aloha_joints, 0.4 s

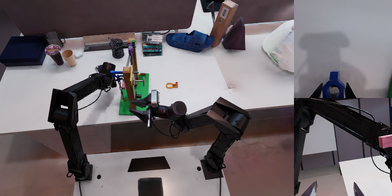R joints 45 94 28 87 -34 18, 206 53 231, 13 95 29, 99 -10 -12, 37. L joints -20 111 77 -25 -19 -27, 467 203 54, 55 14 -83, 24 -97 0, 22. Camera -145 8 863, 52 -3 -85, -8 -100 -2
[-0.342, 1.933, 1.348, -0.438, -0.331, -0.477, 0.25, 0.784, 1.646, 0.496, 1.525, -0.591, 0.313, 0.43]

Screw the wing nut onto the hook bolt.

[-0.344, 1.923, 1.346, -0.440, -0.334, -0.484, 0.00, 0.784, 1.646, 0.496, 1.525, -0.591, 0.313, 0.43]
